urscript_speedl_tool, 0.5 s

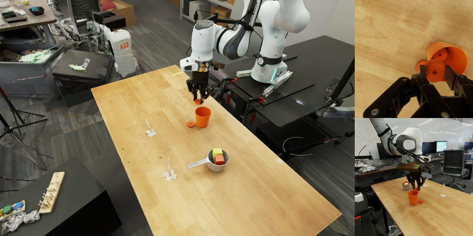R 94 623 795, 0 100 -3, 76 -2 -65, 35. Camera 755, -1 68 73, 100 1 0

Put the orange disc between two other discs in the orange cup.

speedl(in_tool([-0.013, 0.040, 0.043, 0.00, -0.01, 0.00]), a=5)
rq_move(255)
